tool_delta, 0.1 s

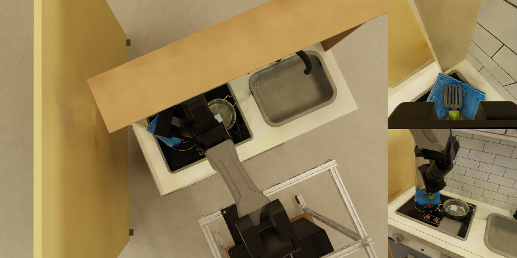R -51 997 68, -66 73 15, 24 2 97, 15. Camera 1032, 0 100 6, 100 0 0

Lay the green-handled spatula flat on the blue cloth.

R495501508500500501486
